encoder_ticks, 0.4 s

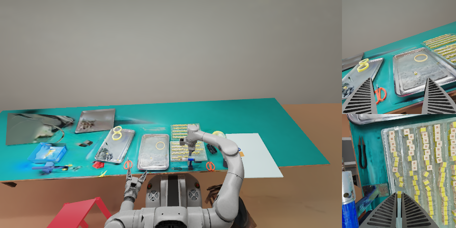R joints 12 -33 -110 -87 30 -56 65, 535 -159 65, -6 0 -100, 99 -12 -5, 9. L joints 168 44 -23 -166 -26 20 34, 360 259 165, 93 0 -38, -12 -95 -29, 119. Camera -109 -16 1240, 70 1 -71, -1 -100 -3
2189,1676,800,1062,2392,1415,2791,9,3959,2548,1784,165,1751,2278,2431,119

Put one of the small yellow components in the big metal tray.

2183,1715,824,1082,2405,1393,2788,5,3959,2548,1784,165,1751,2278,2431,119
